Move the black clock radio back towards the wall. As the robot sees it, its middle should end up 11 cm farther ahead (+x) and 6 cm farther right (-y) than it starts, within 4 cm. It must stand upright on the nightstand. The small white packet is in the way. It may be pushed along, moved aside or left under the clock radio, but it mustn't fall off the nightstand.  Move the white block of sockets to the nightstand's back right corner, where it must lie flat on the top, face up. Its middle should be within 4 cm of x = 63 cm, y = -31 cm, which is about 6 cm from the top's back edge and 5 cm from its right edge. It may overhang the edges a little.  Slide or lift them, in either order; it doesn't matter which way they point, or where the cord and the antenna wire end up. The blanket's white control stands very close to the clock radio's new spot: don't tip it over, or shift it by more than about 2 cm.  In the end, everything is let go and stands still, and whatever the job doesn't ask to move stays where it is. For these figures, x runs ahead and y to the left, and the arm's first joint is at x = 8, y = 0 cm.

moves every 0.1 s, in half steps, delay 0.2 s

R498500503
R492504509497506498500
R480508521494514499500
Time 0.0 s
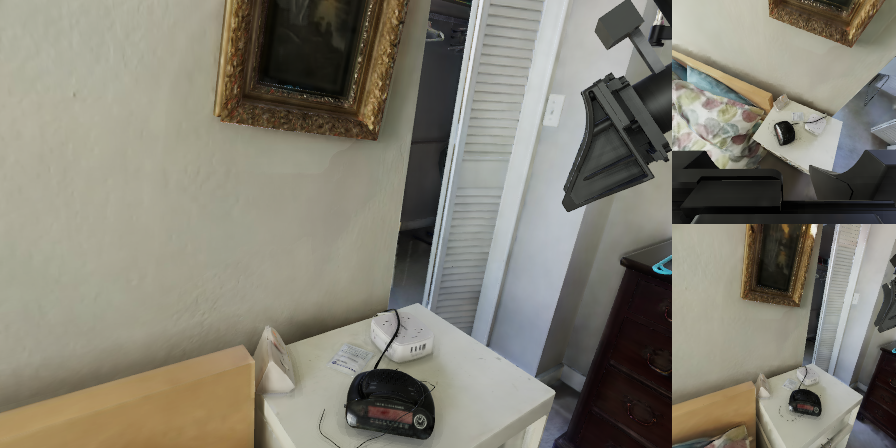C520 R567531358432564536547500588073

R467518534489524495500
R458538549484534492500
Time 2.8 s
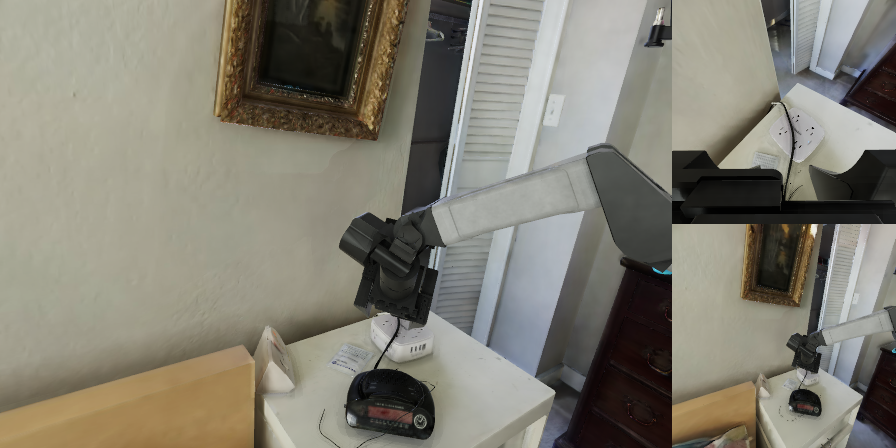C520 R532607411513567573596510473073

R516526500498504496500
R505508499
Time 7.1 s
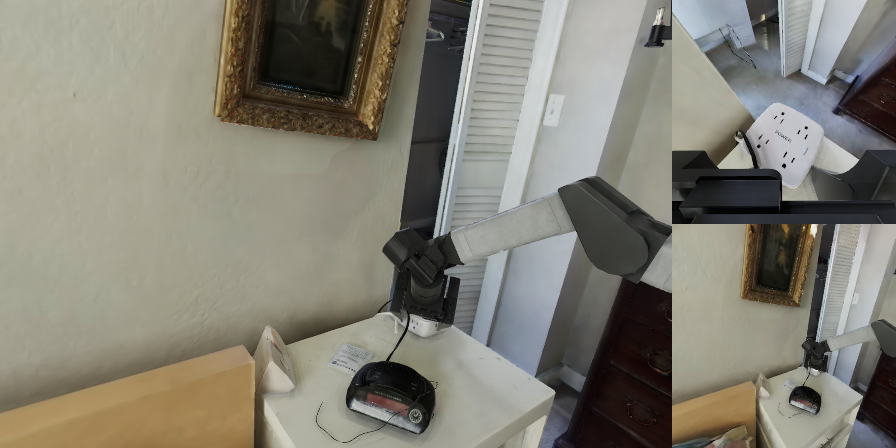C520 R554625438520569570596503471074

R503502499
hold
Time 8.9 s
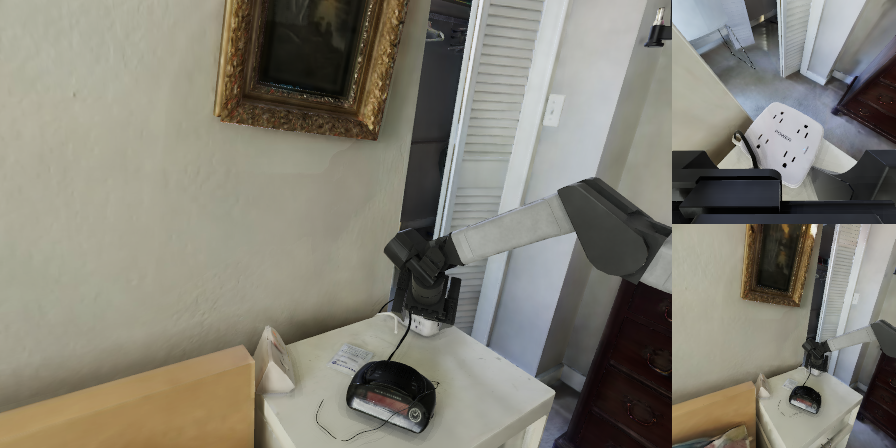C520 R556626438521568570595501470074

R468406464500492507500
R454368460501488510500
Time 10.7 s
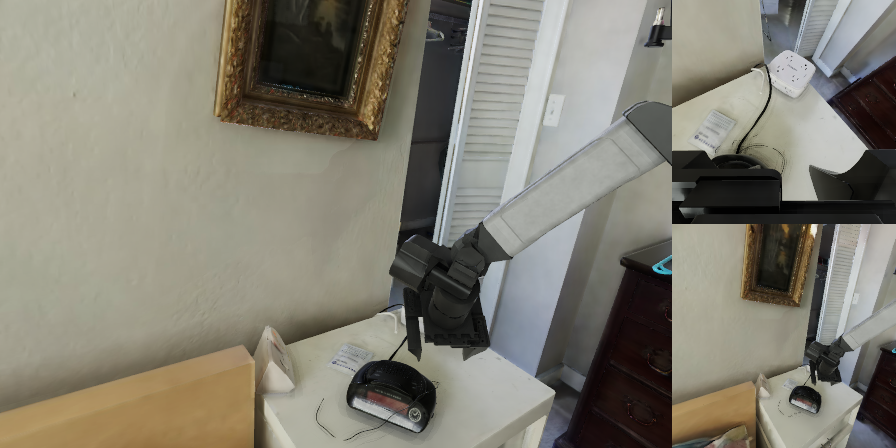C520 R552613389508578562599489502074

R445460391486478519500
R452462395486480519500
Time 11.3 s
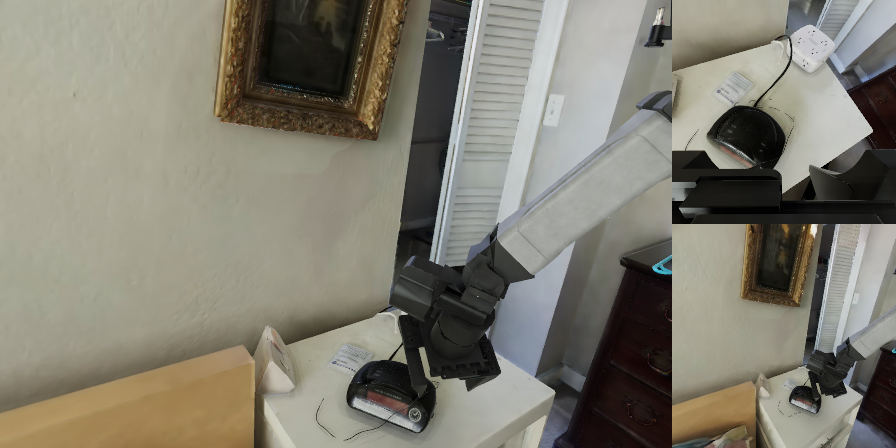C520 R548614374502582558598489513074

R460460436490488517500
R462460439490490517500
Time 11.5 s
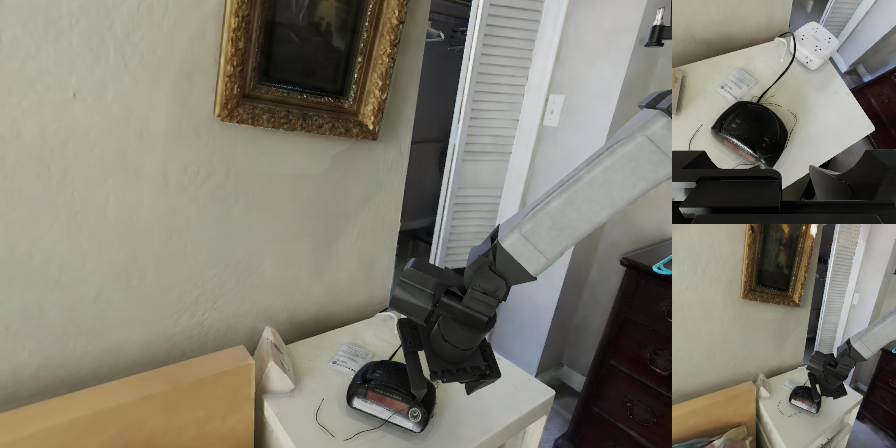C520 R548614371501582557598489515074

R463458449491492518500
R466460451491492518500
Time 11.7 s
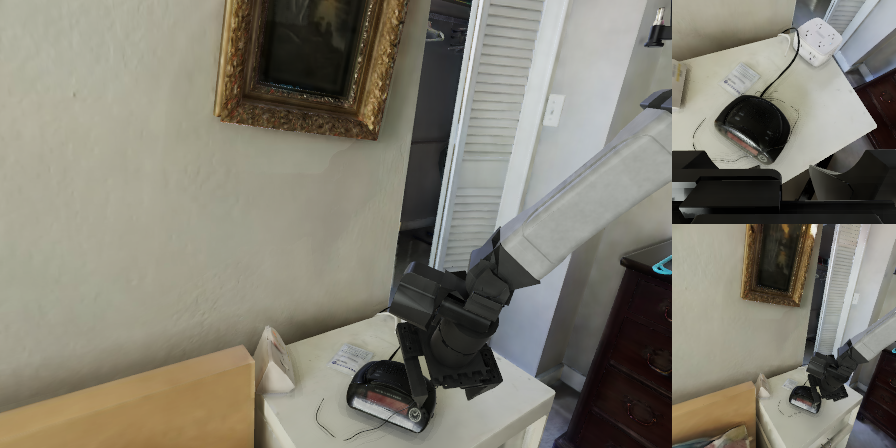C520 R547614369499583556598489517074

R466460451491492515500
R466460449490492517500
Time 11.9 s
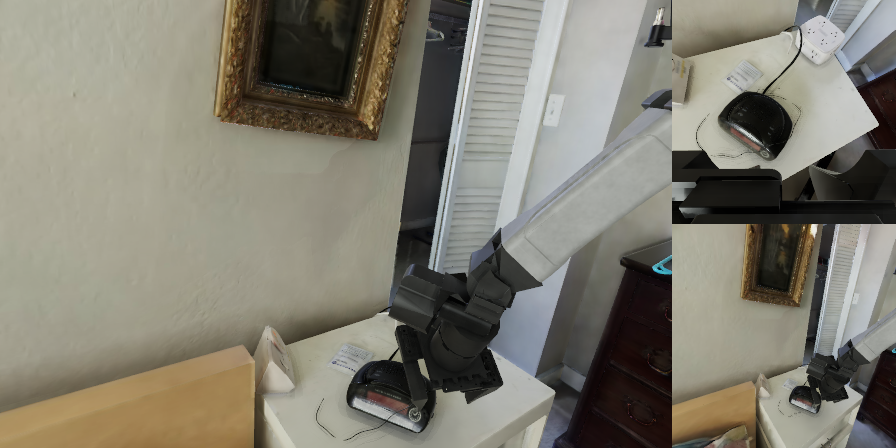C520 R547614368499583556598489517074

R462460447490490517500
R465460450491492518500
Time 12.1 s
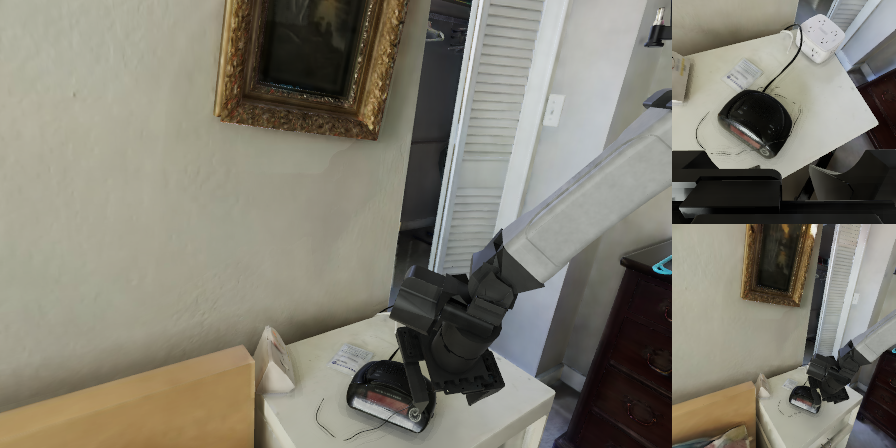C520 R547614367499583556598489518074

R465460458492492516500
R466458463492494516500
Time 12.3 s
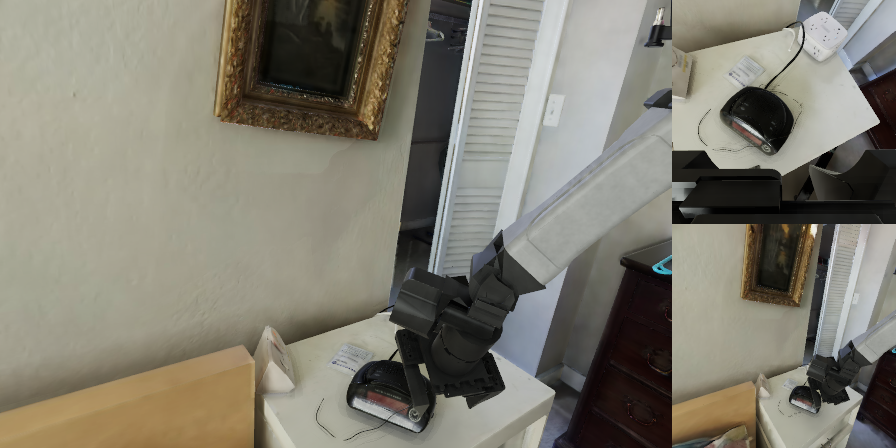C520 R547614365498583555598489519074

R467458466492494516500
R467458466492494516500
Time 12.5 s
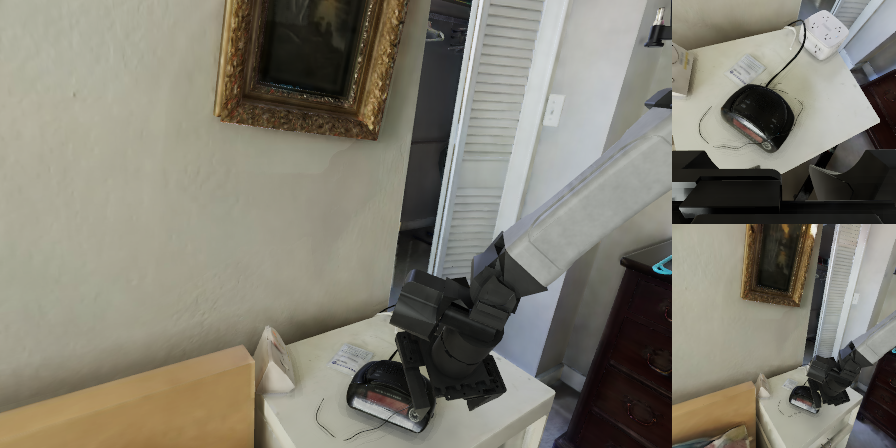C520 R547614365498583555598489519074

R467458466492494516500
R471462471493494515500
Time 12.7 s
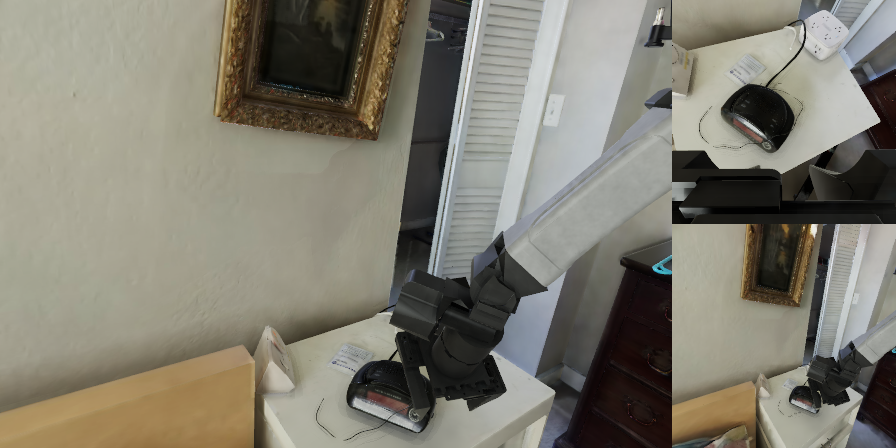C520 R546614364497584555598490519074

R481476481495496511500
R494492491
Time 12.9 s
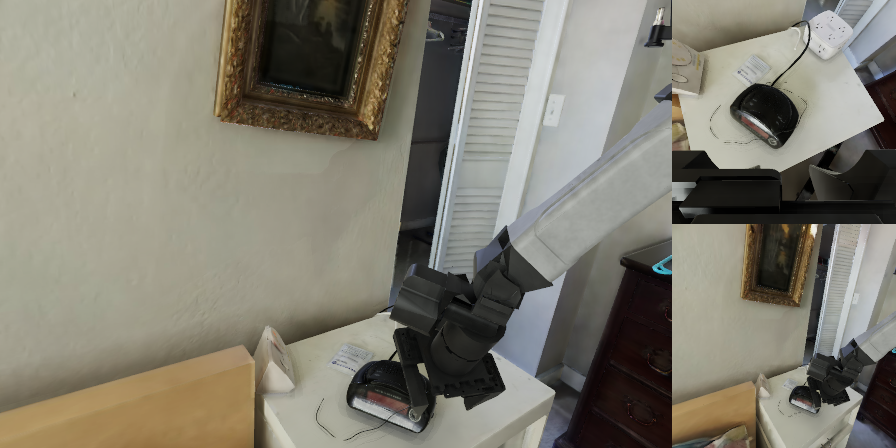C520 R543610362492584553598495521074

R502502497
hold
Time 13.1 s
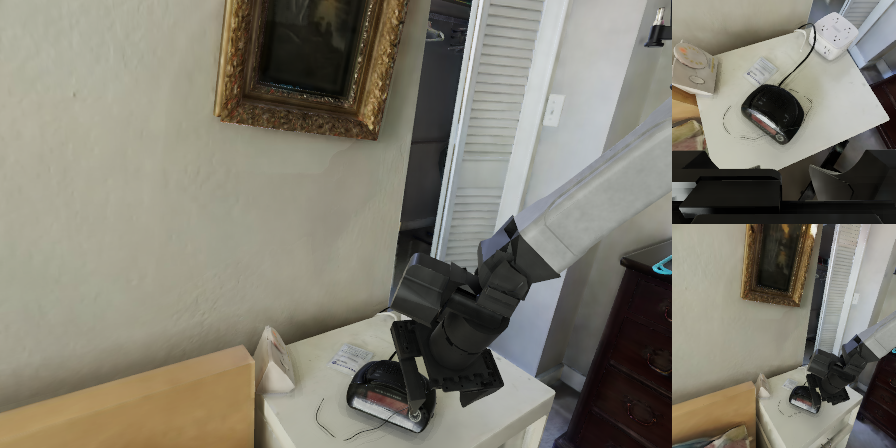C520 R543609361490585552597497522074

hold
R498500503
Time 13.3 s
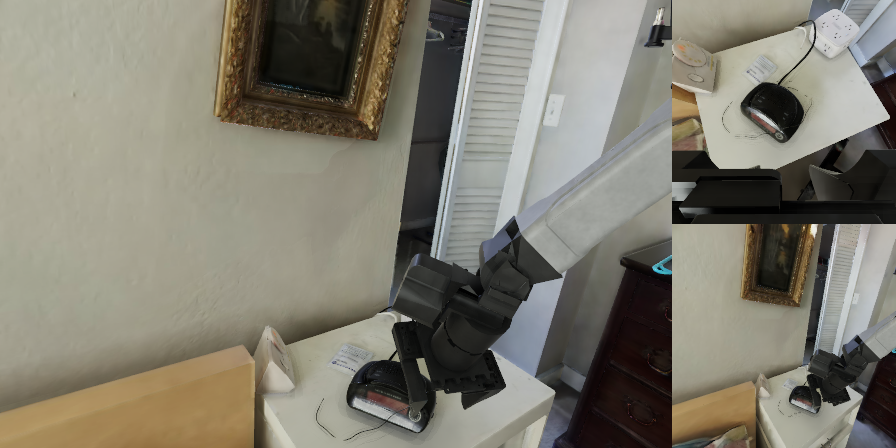C520 R543609360491585552597497522074

hold
hold
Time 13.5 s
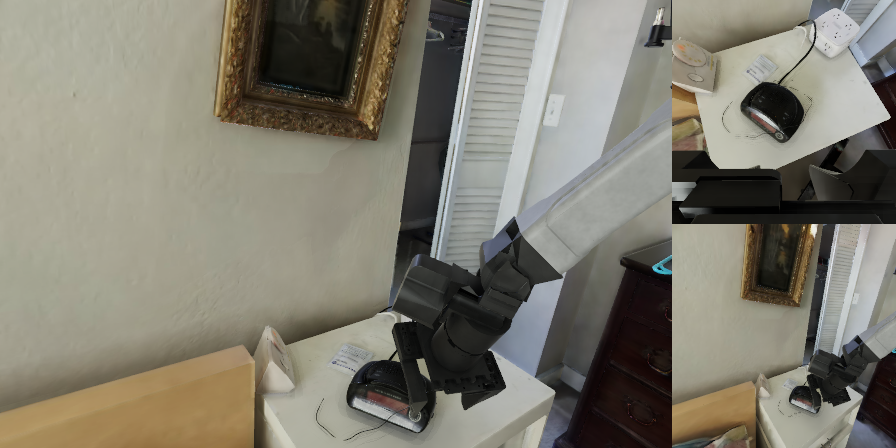C520 R543609360490585552597498522074

hold
hold
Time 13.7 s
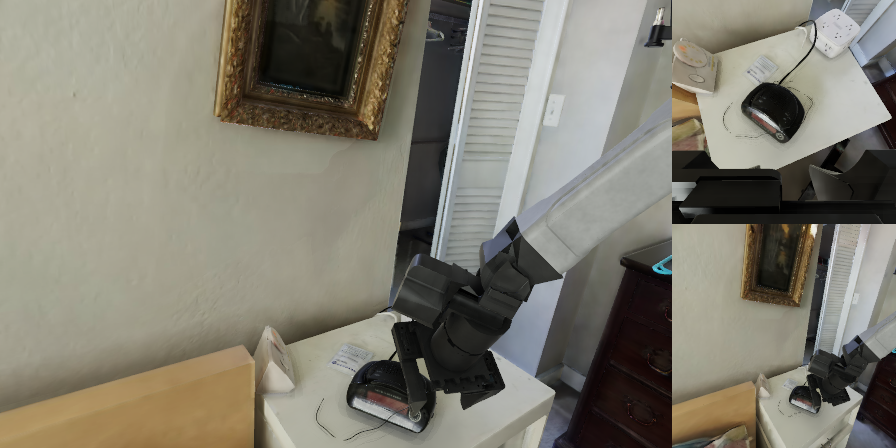C520 R543609360490585552597498522074

R499516506
R496532510
R495554511
R503578511498496492500
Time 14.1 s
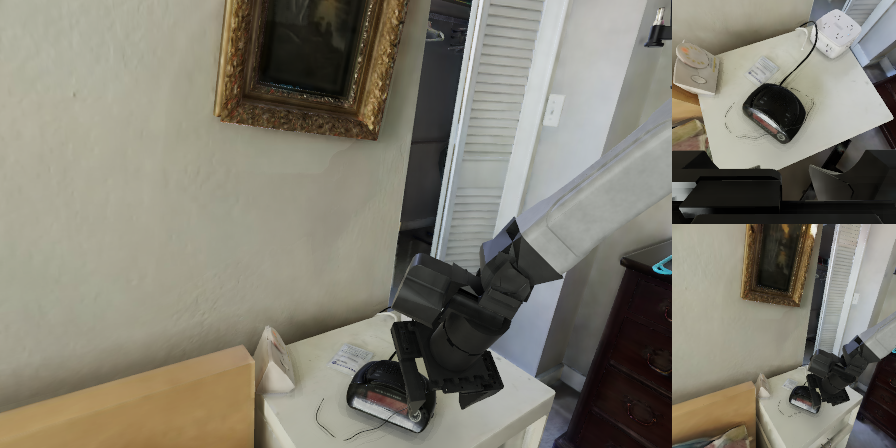C520 R541609361487584553598501522074

R509598512498496487500
R508600517497496486500
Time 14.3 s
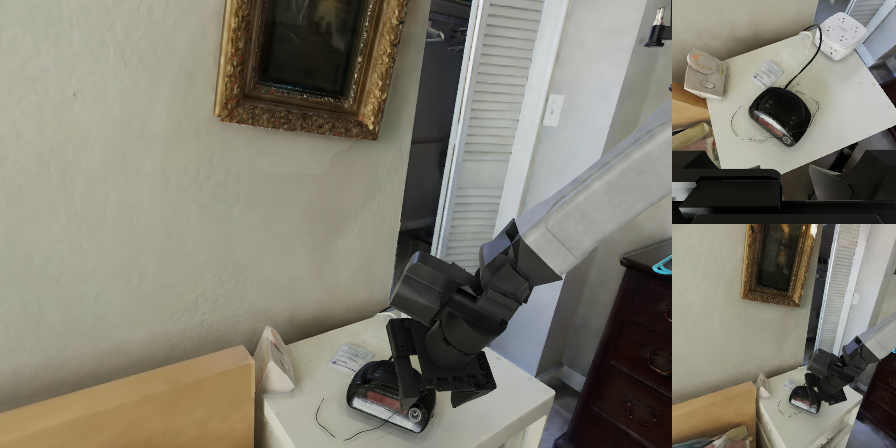C520 R539612361485583553597503522074

R502584524496496491500
R493568531499496495500
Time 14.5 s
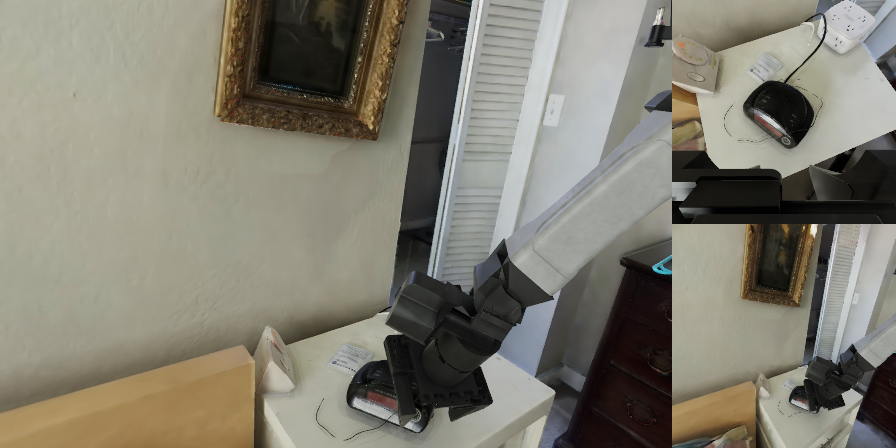C520 R540619362488584553597500523074

R491550537
R494540541499496495500
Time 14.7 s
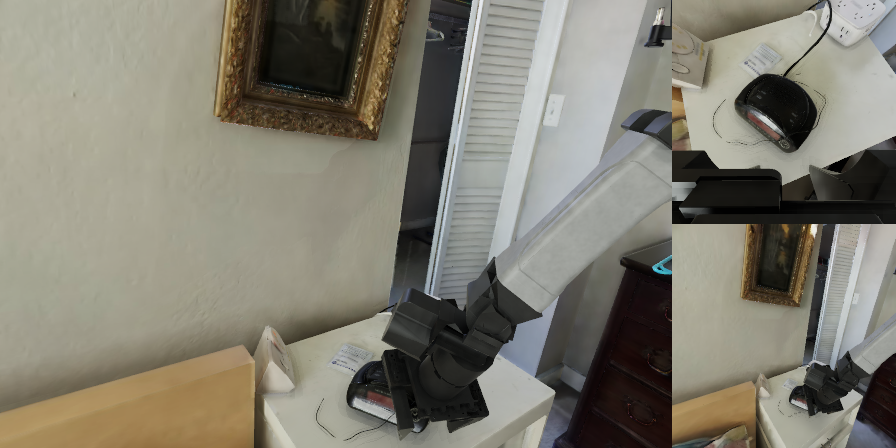C520 R539623364488584552597500523074

R494532544499498495500
R495528546499498495500
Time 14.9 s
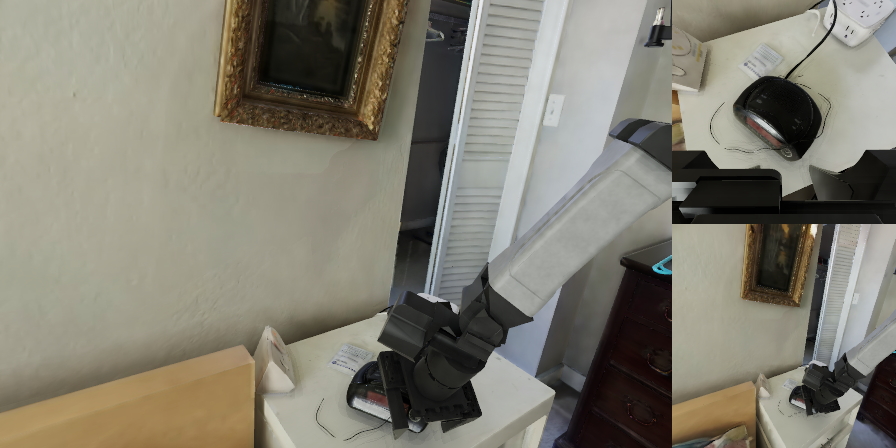C520 R538625366487584553597500524074

R494528544497498493500
R497530540497496493500
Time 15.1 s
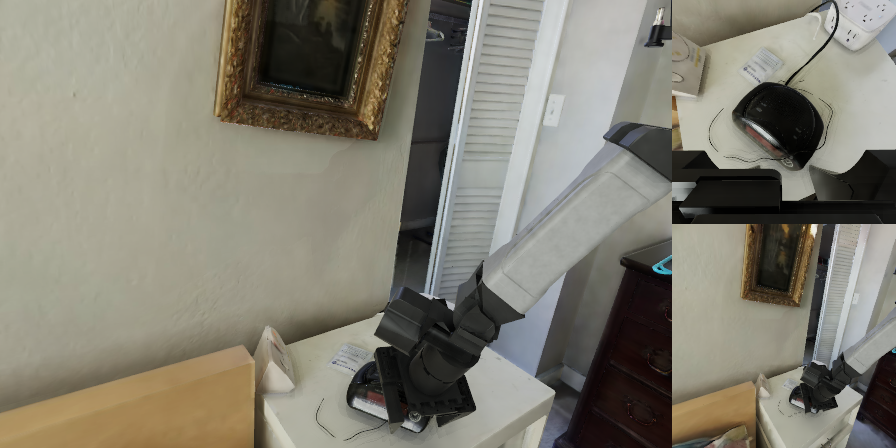C520 R537625370487584553597501523074

R491530541497496493500
R487526544497498493500
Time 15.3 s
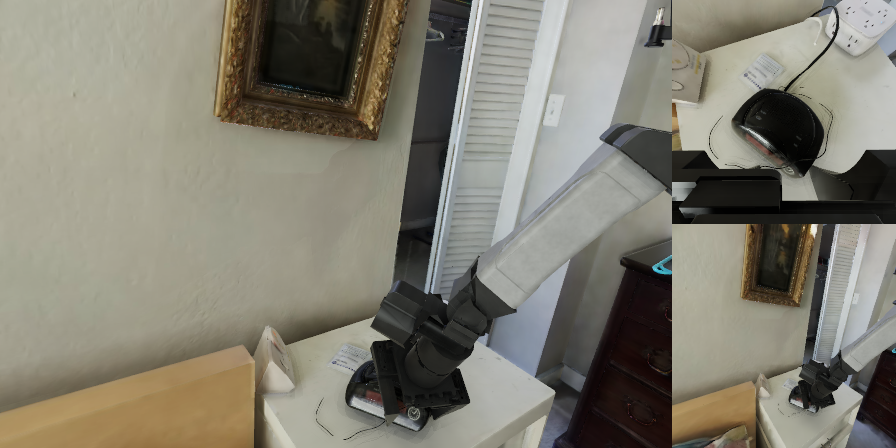C520 R536625372487584553597500523074

R483524543
R481522542
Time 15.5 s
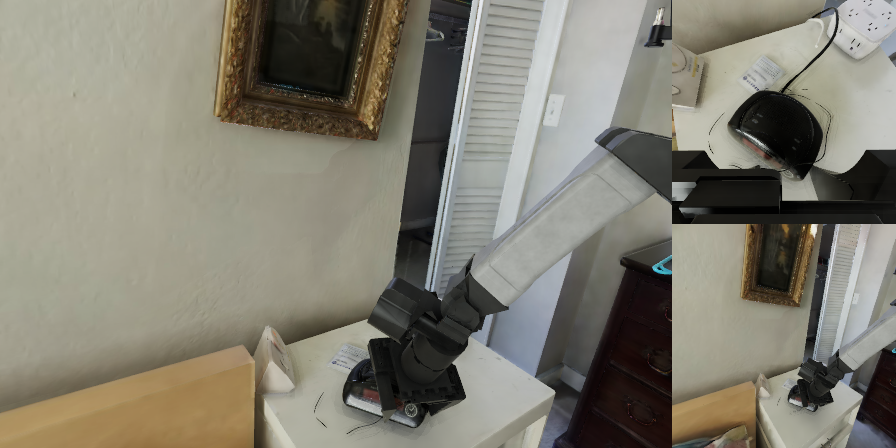C520 R535625375488584552597499524074

R482522541
R482524541
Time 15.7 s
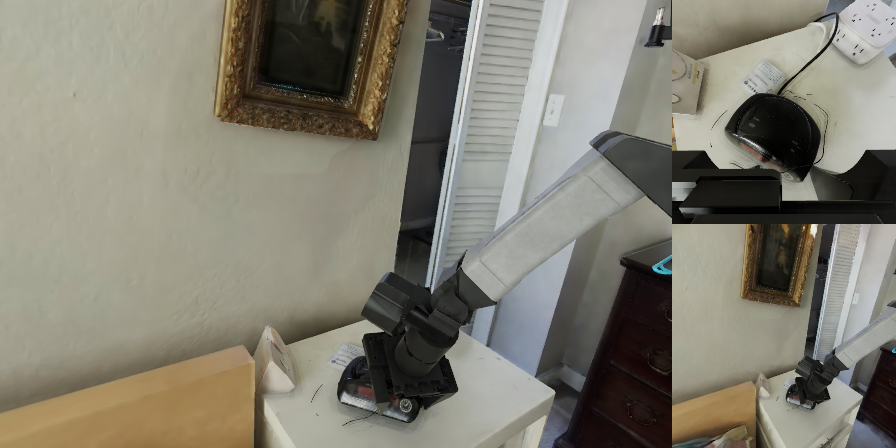C520 R534625378488585552597499523074

R481524542
R483524543
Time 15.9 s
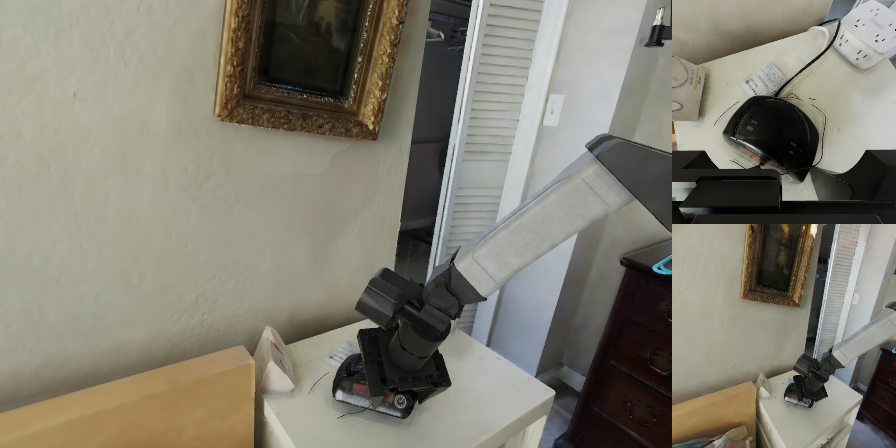C520 R532625380488585552597499523074

R485524544
R487526544
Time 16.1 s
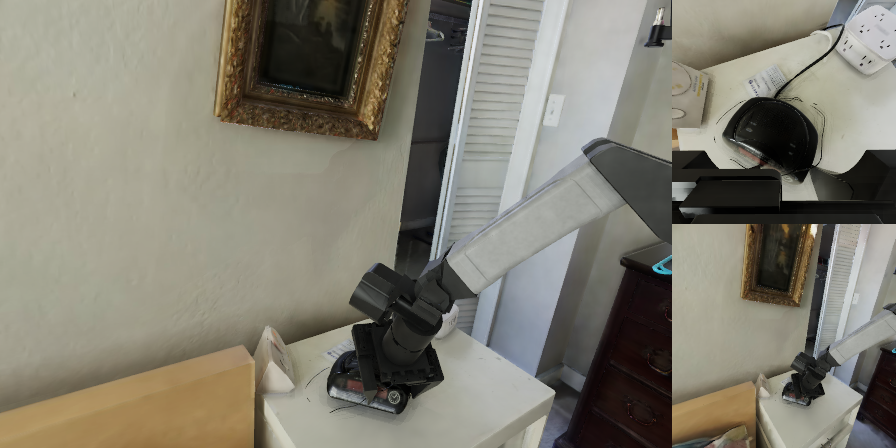C520 R529624383488585552597500524074

R494528534
R497528531
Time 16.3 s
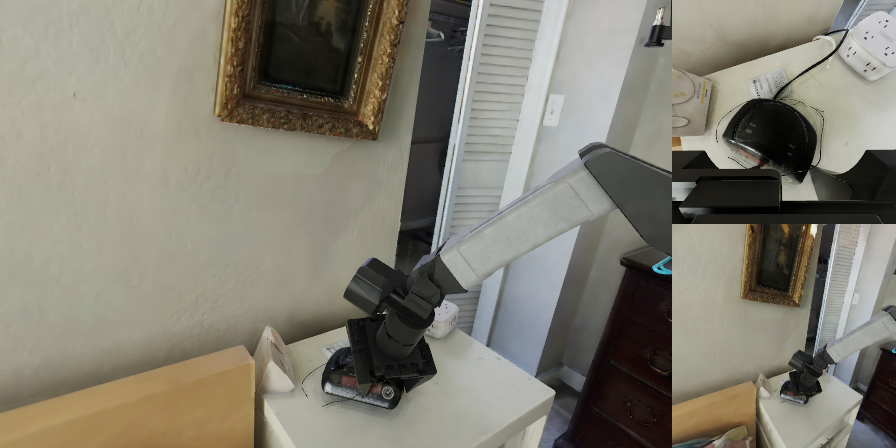C520 R527624386487585552597500524074

R499530528
R498530529
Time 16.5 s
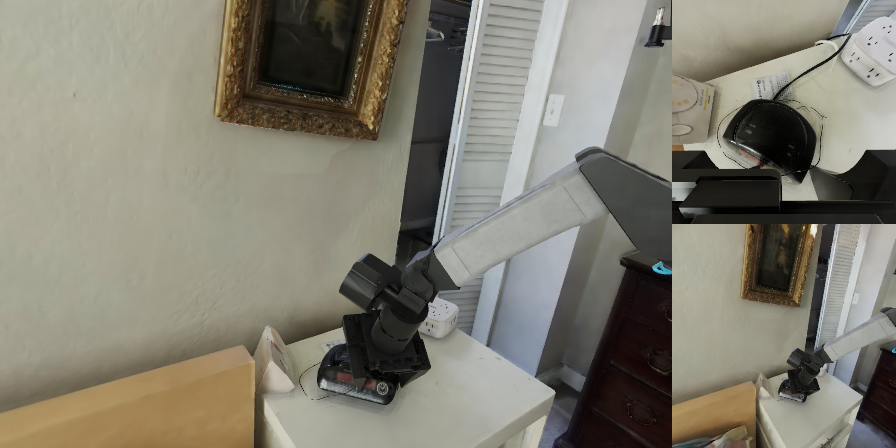C520 R526624387487585552597500524074

R500532526
R504532524
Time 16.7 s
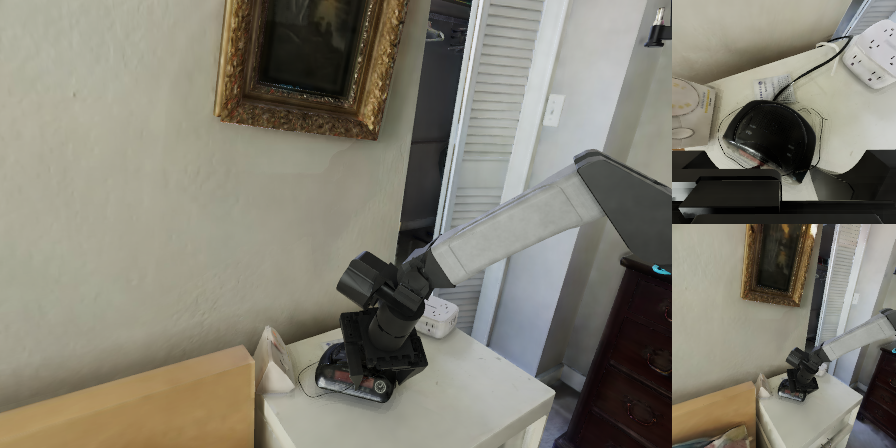C520 R525623389487585552597500524074

R504534524
R503534525
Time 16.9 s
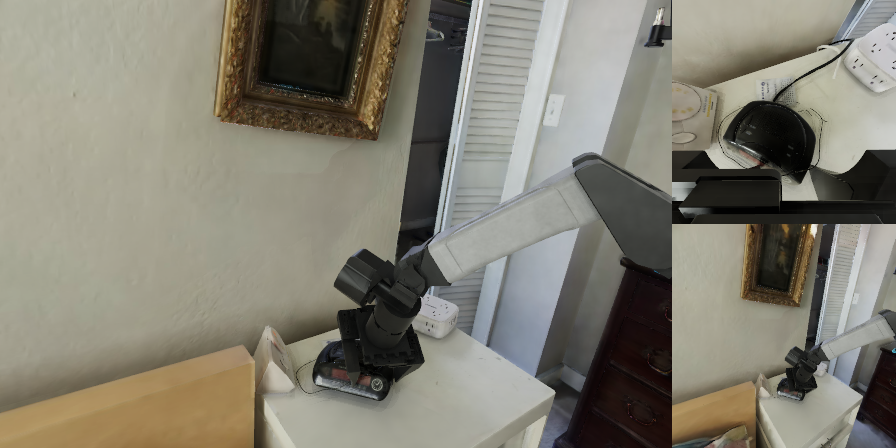C520 R524623390487585552597500524074

R503534525
R508536521
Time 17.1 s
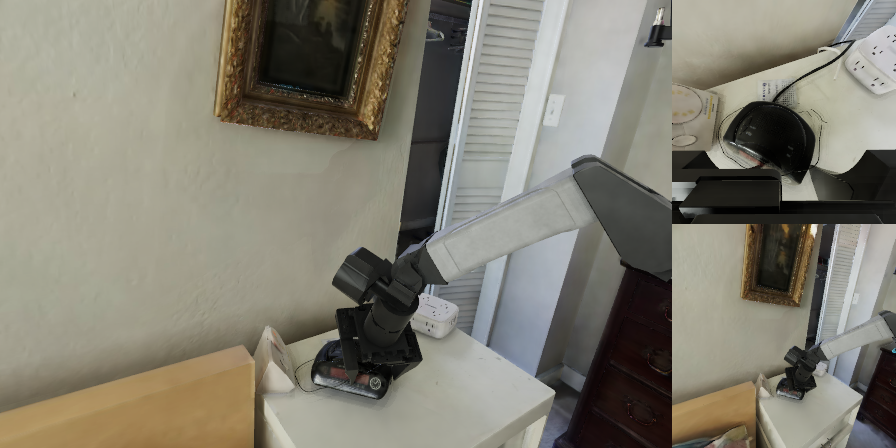C520 R523623391487585552597500524074

R511536516499498495500
R514538511499498495500
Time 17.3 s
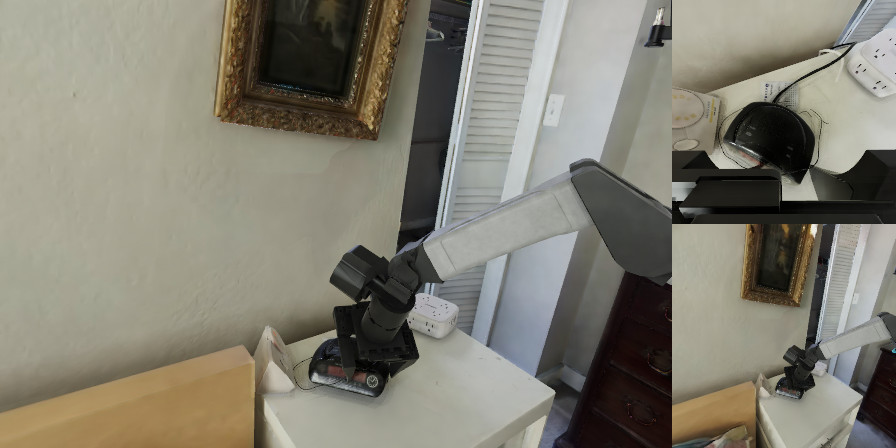C520 R522623392487584552597500524074

R514538511499500495500
R515538509497500493500
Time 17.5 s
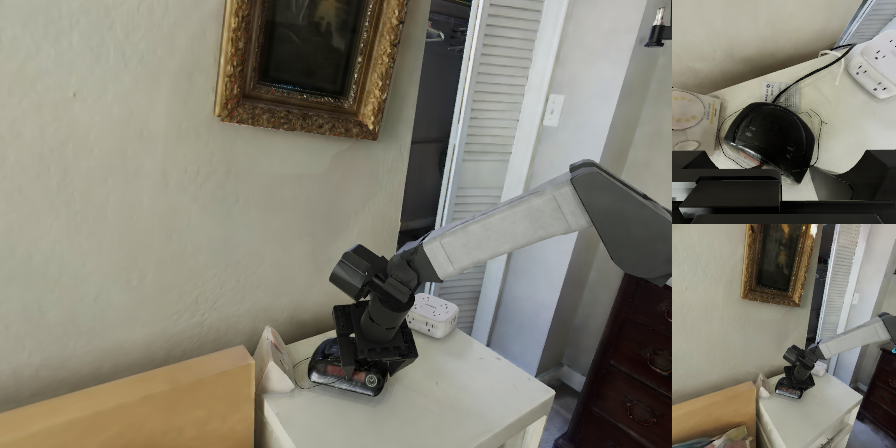C520 R522623392487584552597500525074

R515538509497500493500
R516538508497500493500
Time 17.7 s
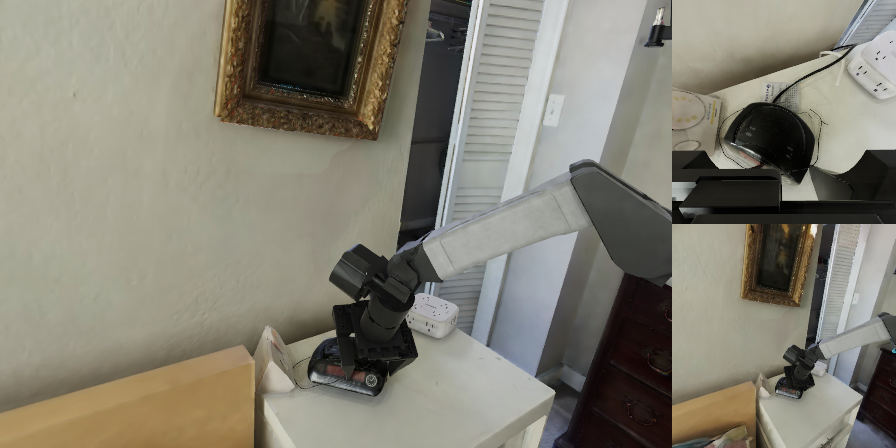C520 R522623393486584552597500525074

R518536504498500492500
R520536503498500492500
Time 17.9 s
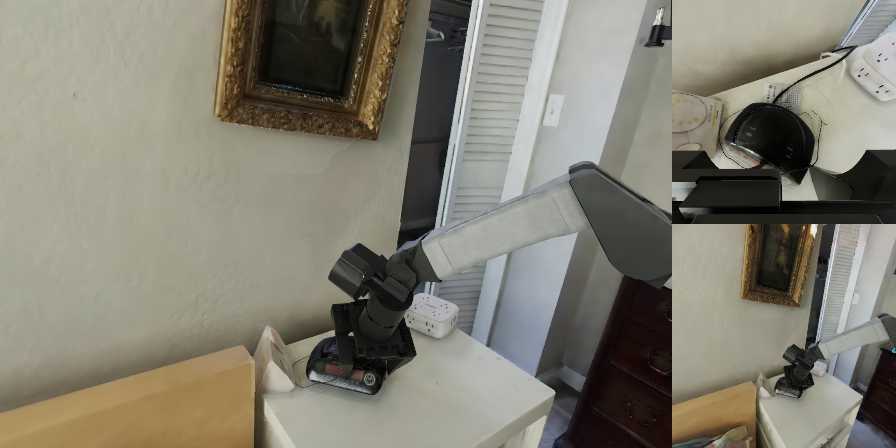C520 R521623393486584552597501525074

R521536501498500492500
R521538501498502492500
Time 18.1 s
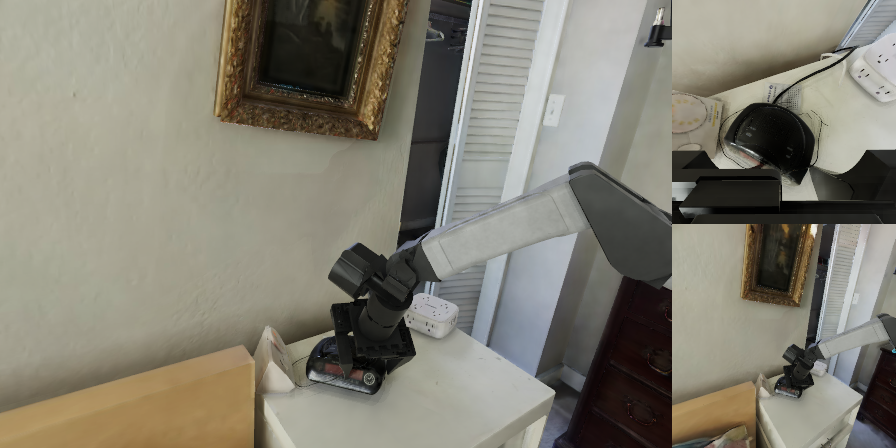C520 R521623393486584552597501525074

R521538501498502492500
R521536501497502493500
R523520497497502493500
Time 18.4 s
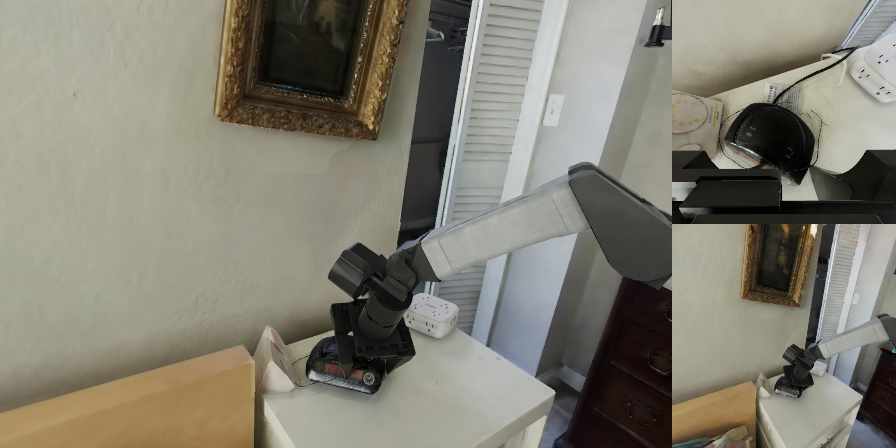C520 R521623394486584552597501525074

R524504496497502493500
R526478488497502493500
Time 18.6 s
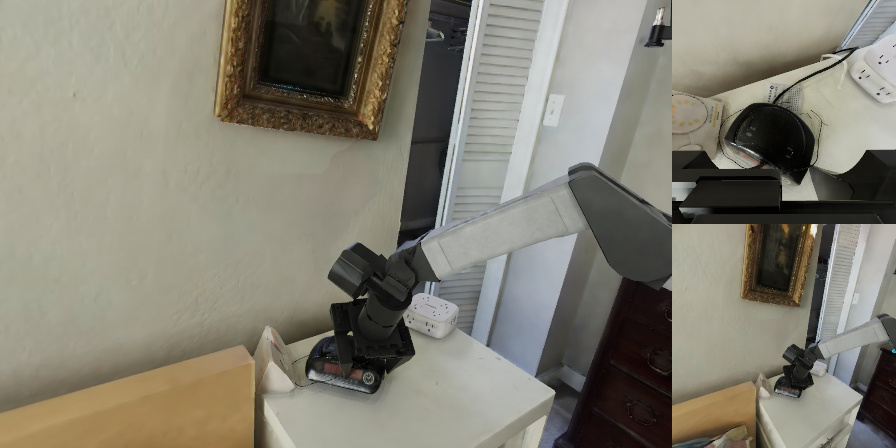C520 R521623394486584552597501525074

R529452480497502493500
R532424459497502493500
R521392443
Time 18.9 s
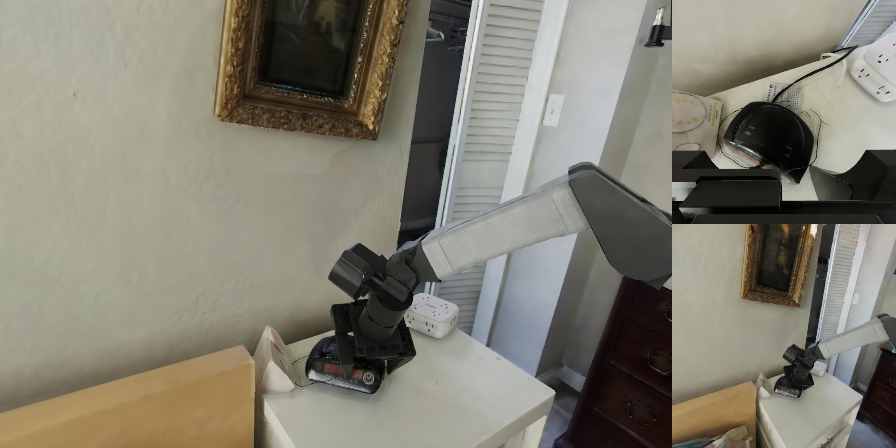C520 R524623392488585551597498525074

R502370440506502506500
R487364441509502512500
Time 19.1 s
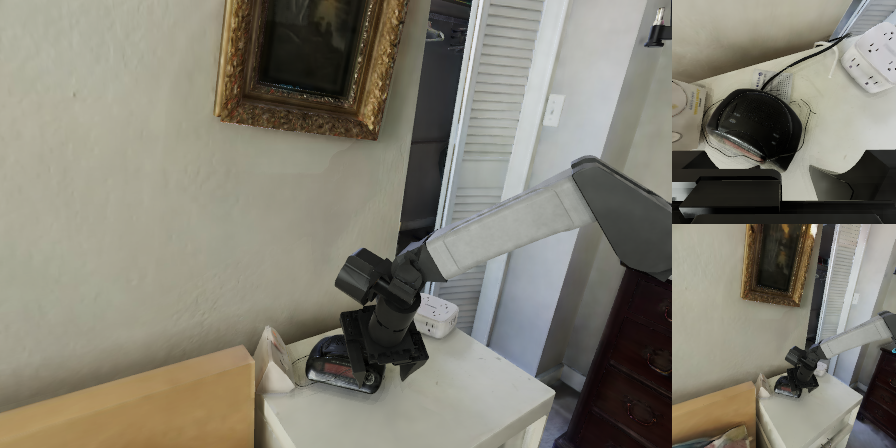C520 R530622388494588548597493525074

R483384447509500512500
R492410455506502509500
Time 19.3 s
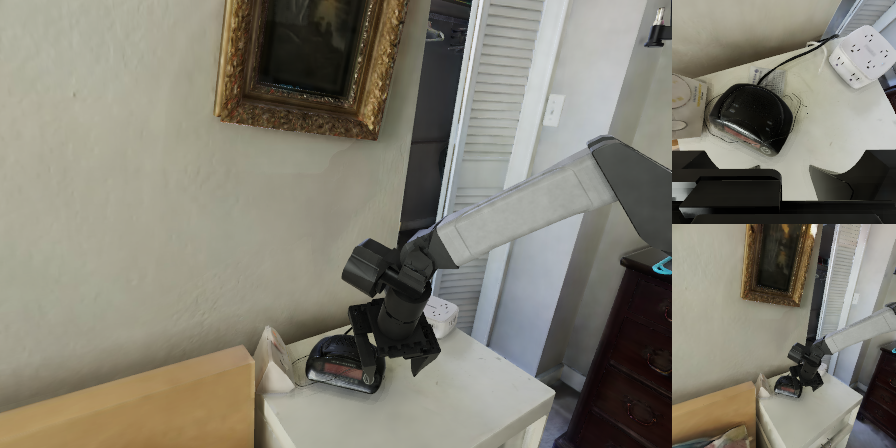C520 R530614384492587549597495525074

R498440473506504506500
R500454484504504505500
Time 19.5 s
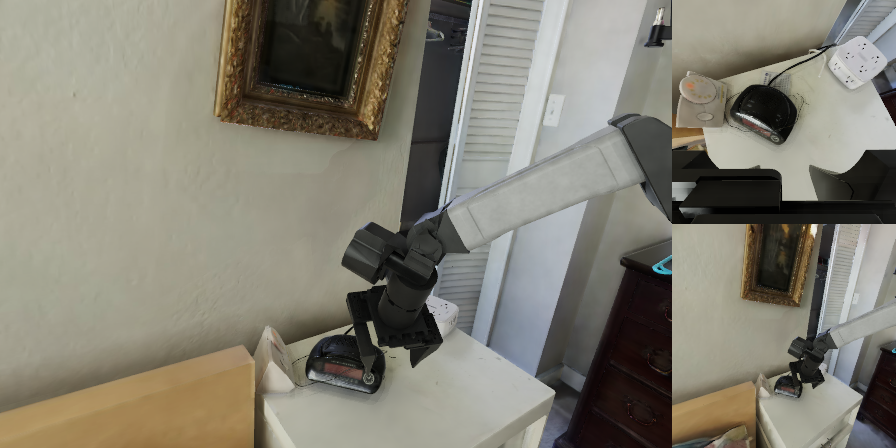C520 R528608380490586549596496526074

R498456492504504505500
R494454494506502506500
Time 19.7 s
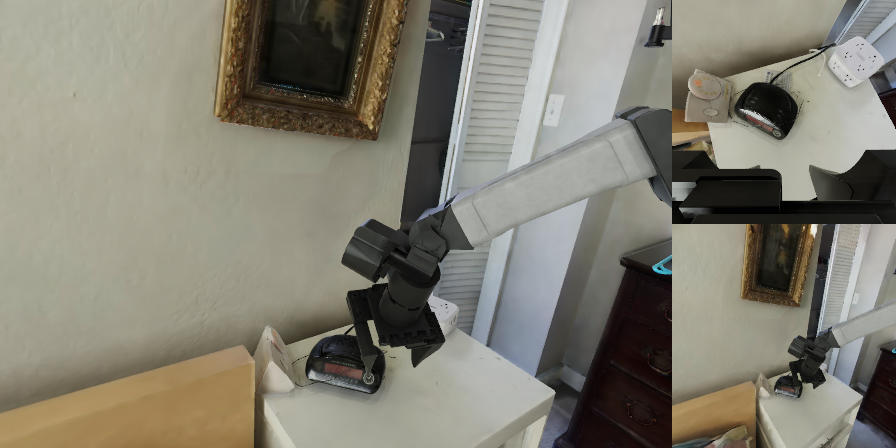C520 R529608379491587549596496526074

R493452496506502506500
R493452496506502506500
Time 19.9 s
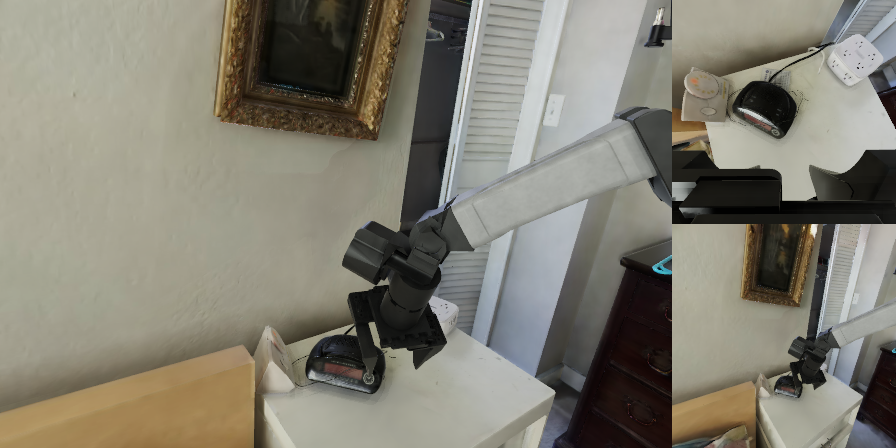C520 R529608379491587549597495526074

R492456498505502508500
R492466498505502508500
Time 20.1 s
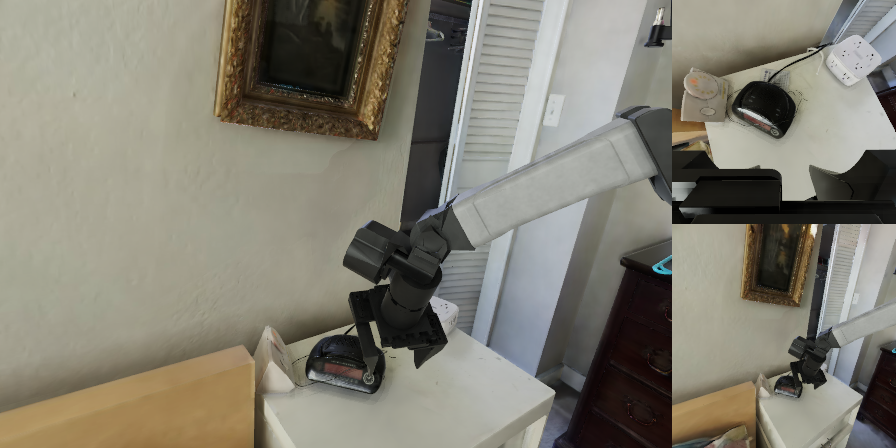C520 R530607379491586550597495525074

R496484495
R499502495
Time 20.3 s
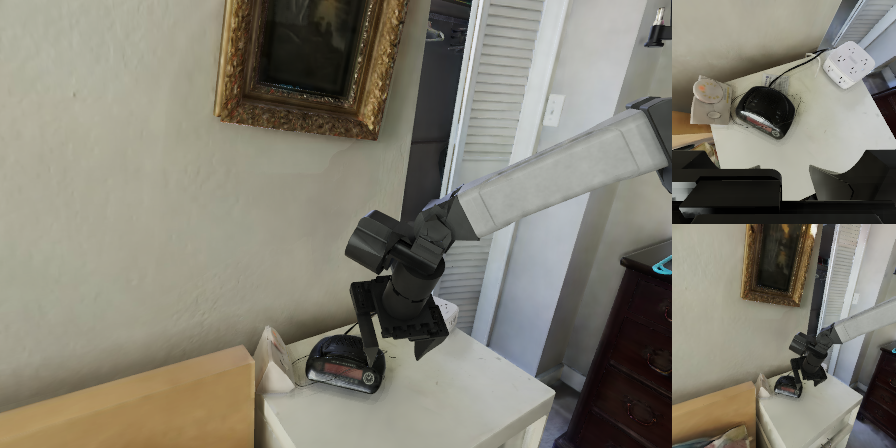C520 R529602379489585551597498524074

R500510496
R500508500
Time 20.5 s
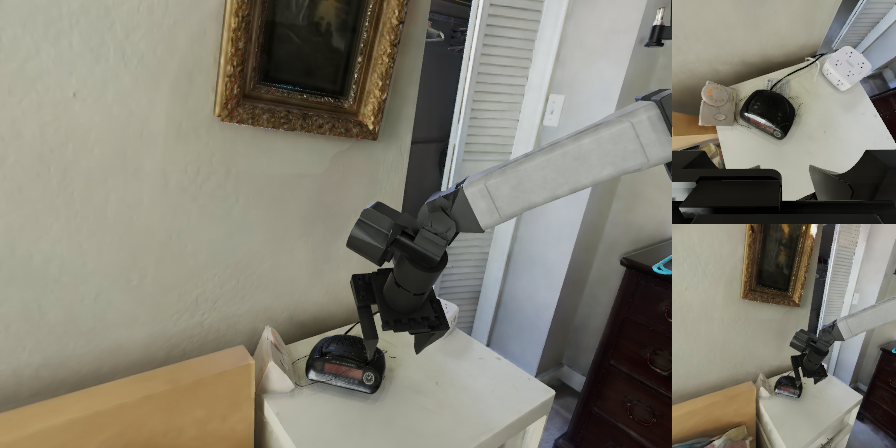C520 R529601379489585552597498524074

R500506500
R500506500
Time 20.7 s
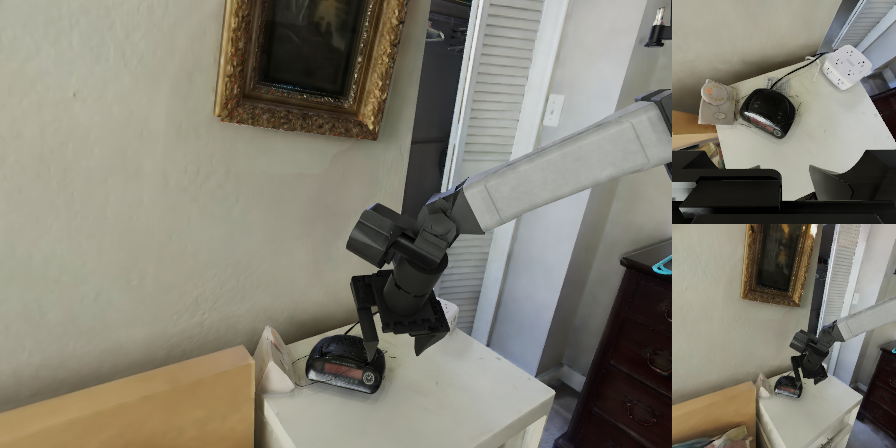C520 R529602379489585552597498524074

R502506501
R502506501
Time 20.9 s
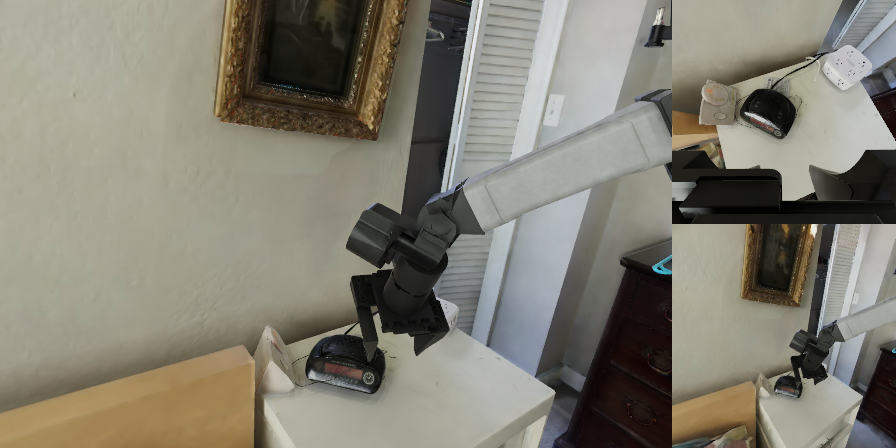C520 R528602379489585552597498524074

R502506501
R503506499
